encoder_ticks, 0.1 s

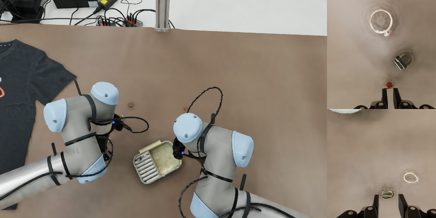R joints 27 -53 93 -114 104 -11, 361 -228 30, -11 -43 -90, 97 -25 0, 31. L joints -34 -132 -82 -64 -127 -20, 352 209 29, -47 26 -84, -49 -87 0, 12. Camera 211 -28 844, 40 -1 -92, 3 -100 3
2359,1449,3105,747,3228,1922,31,1657,545,1119,1318,603,1819,12

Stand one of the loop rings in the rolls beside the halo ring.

2356,1448,3096,758,3229,1926,31,1654,544,1133,1301,593,1804,12
